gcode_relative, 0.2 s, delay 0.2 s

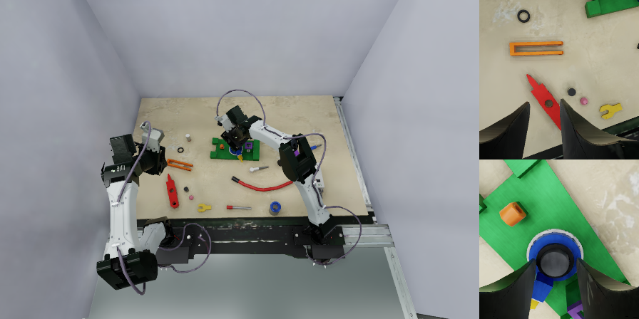R 422 29 41, 30 38 -87, 76 -65 -2, 43. L 238 303 216, 67 -25 -70, -34 -94 1, 33. Camera -163 8 966, 48 0 -88, -1 -100 -1

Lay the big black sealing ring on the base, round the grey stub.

T1 G91 G1 X0.0 Y0.0 Z0.0 A0.0 B0.0 C0.0 S68.9
T2 G91 G1 X0.0 Y0.0 Z0.0 A0.0 B0.0 C0.0 S33.4
